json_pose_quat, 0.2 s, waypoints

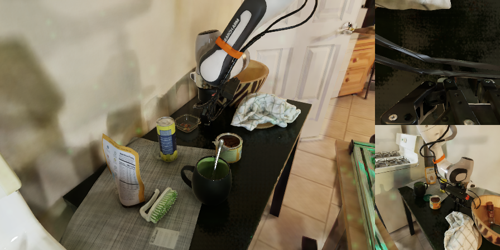R 575 -167 21, -2 2 -100, -6 100 2, 26. Camera 302 575 540, 37 -75 -55, -91 -41 -5
{"arm": {"position": [0.575, -0.167, 0.021], "rotation": [0.010, 0.030, -0.999, -0.010], "gripper": 0.026}}

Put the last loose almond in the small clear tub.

{"arm": {"position": [0.583, -0.171, 0.015], "rotation": [0.000, 0.036, -0.999, -0.002]}}
